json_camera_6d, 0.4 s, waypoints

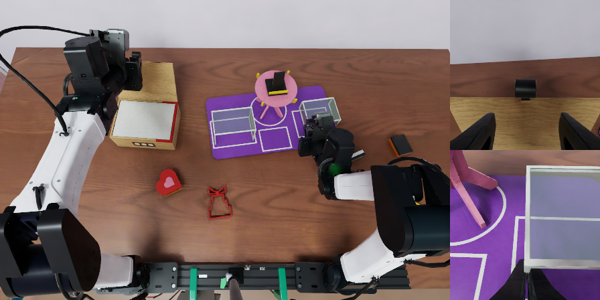R 250 -66 814, -13 -64 76, 99 -14 6, 3. L -235 -217 658, 6 -62 79, 100 8 -2, 45. Camera 793, 1 -35 -94
{"right": {"position": [0.250, -0.066, 0.814], "rotation": [-0.068, -0.760, -0.646, 0.989, -0.136, 0.056], "gripper": 0.003}, "left": {"position": [-0.235, -0.217, 0.658], "rotation": [0.055, -0.783, -0.619, 0.997, 0.082, -0.015], "gripper": 0.045}}

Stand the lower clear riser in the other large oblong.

{"right": {"position": [0.245, -0.059, 0.829], "rotation": [-0.067, -0.768, -0.637, 0.989, -0.136, 0.061], "gripper": 0.000}, "left": {"position": [-0.235, -0.217, 0.658], "rotation": [0.055, -0.783, -0.620, 0.996, 0.083, -0.016], "gripper": 0.046}}
